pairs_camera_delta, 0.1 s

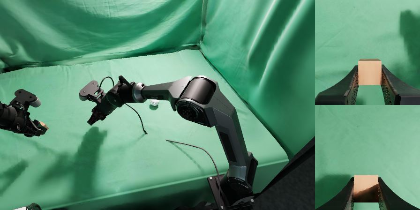R -230 30 761, -52 30 80, 48 -66 57, 29. L -404 79 659, 16 32 93, 89 35 -28, 29. Camera 664, 0 -65 -76

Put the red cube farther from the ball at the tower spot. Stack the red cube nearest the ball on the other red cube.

R: position x=-37 y=+5 z=-4 rotation rx=+0.1 ry=-1.1 rz=-1.1 grip=-10 | L: position x=-17 y=+14 z=-11 rotation rx=-1.0 ry=-0.7 rz=-2.4 grip=-10
